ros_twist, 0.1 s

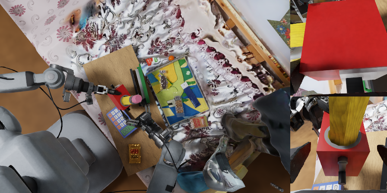R 376 27 281, -8 96 -27, 95 -1 -30, 93. L 367 96 254, 59 -72 -36, -27 25 -93, 95. Camera 438 -45 1390, 2 5 -100, 78 -63 -1

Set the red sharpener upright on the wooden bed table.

right_twist: {linear: {x: -0.007, y: 0.023, z: -0.003}, angular: {x: 0.02, y: 0.01, z: 0.02}}
right_gripper: {position: 0.092}
left_twist: {linear: {x: 0.000, y: 0.000, z: 0.000}, angular: {x: 0.00, y: 0.00, z: 0.00}}
left_gripper: {position: 0.055}
